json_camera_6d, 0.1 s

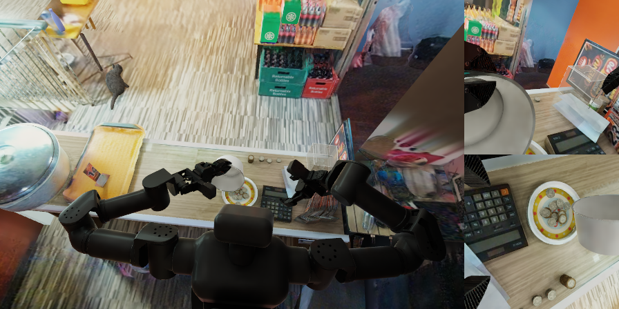R 226 152 1114, -44 23 87, 46 -77 44, 105. L -19 43 1131, 75 -28 61, -7 88 48, 9. Camera 1192, 0 -50 -87
{"right": {"position": [0.226, 0.152, 1.114], "rotation": [-0.768, -0.596, -0.234, 0.464, -0.770, 0.439], "gripper": 0.105}, "left": {"position": [-0.019, 0.043, 1.131], "rotation": [0.663, 0.397, -0.635, -0.067, 0.875, 0.479], "gripper": 0.009}}

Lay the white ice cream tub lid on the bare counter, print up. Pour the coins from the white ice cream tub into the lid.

{"right": {"position": [0.226, 0.152, 1.113], "rotation": [-0.769, -0.595, -0.233, 0.463, -0.770, 0.439], "gripper": 0.105}, "left": {"position": [-0.050, 0.028, 1.128], "rotation": [0.676, 0.313, -0.668, -0.075, 0.930, 0.359], "gripper": 0.000}}
